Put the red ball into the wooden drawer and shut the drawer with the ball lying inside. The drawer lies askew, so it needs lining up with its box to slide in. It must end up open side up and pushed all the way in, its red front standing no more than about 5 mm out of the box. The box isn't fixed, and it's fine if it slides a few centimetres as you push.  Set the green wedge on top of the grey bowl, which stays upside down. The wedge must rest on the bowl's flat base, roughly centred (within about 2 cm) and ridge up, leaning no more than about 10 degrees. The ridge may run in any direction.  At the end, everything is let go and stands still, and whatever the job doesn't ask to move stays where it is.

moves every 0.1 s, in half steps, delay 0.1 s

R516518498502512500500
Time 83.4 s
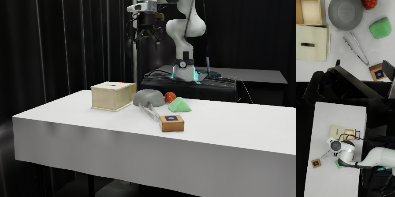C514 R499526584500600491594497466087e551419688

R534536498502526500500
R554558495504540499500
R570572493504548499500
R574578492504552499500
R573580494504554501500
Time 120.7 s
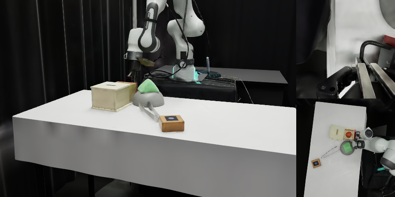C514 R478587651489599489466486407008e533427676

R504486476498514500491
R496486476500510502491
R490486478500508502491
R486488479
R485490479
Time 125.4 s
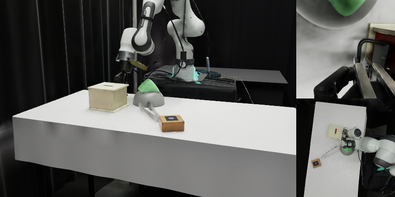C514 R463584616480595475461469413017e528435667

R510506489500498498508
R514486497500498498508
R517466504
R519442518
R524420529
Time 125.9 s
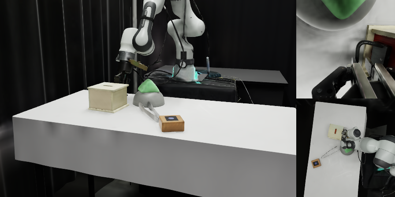C514 R464584614480595475461469413025e529434667

R533392543
R542372553
R549376556497500495540
R556390558496500493540
R553428549496500493540
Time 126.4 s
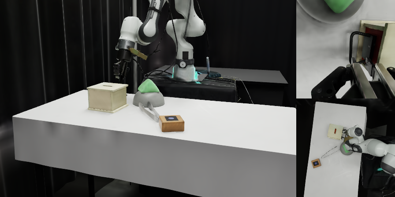C514 R463567617478595476462469413033e539426675

R546460538496500493540
R538484528499500494536
R528496522501500496524
R523500519501500496513
R521498518
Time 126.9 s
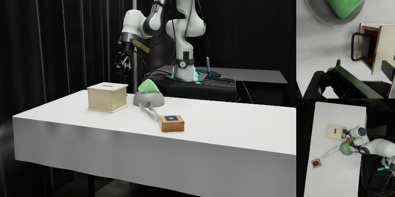C514 R467560621480595475461469413086e543421685

R518496516
R513492511
R510490506
R506492500
R502494500
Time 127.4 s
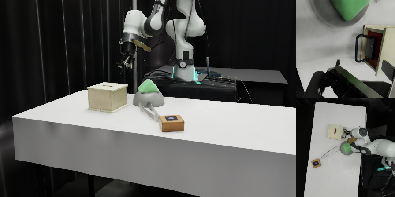C514 R469560623481595475461470413086e544420687

hold
R498502499
R496504499
R498504499
R496504499
R496504499
R496504499
R496504499
R496504499
R496504499
R496504499
R496504499
R496504499
R495502497
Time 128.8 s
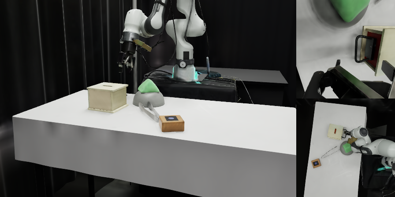C514 R470560623482595475460469413086e544420689

R495502497
R495500497
R495498497
R497498497
hold
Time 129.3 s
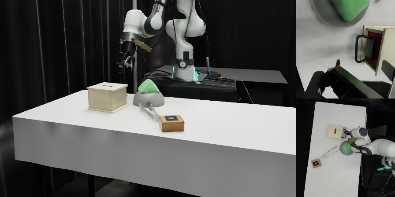C514 R469560623482595475461470413086e544420688

hold
hold
hold
hold
hold
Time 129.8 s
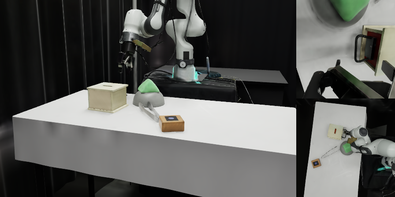C514 R469560623482595475461469413086e544420688

hold
hold
hold
hold
hold
